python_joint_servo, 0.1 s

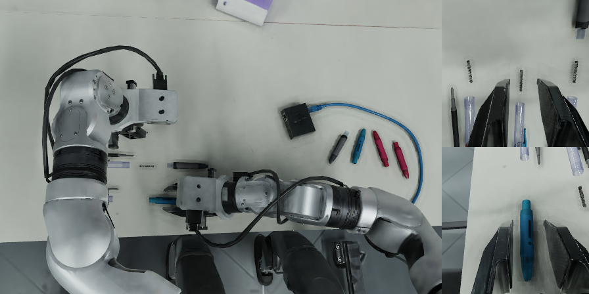R joints -64 -1 72 12 45 35 9, 186 205 18, -1 81 -58, 100 1 0, 25. L joints -64 69 -62 38 -19 -6 -77, 301 258 40, 1 -33 -94, -100 -7 1, 22. Camera 133 212 701, 21 -13 -97, 3 -99 14
right.servo_j([-1.120, -0.020, 1.248, 0.204, 0.791, 0.615, 0.154])
right.gripper.move(0.025)
left.servo_j([-1.112, 1.212, -1.090, 0.661, -0.336, -0.101, -1.347])
left.gripper.move(0.022)

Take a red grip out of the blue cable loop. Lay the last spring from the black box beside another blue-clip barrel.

right.servo_j([-1.159, -0.094, 1.152, 0.015, 0.903, 0.777, 0.077])
right.gripper.move(0.038)
left.servo_j([-1.104, 1.286, -1.032, 0.394, -0.469, 0.127, -1.274])
left.gripper.move(0.026)
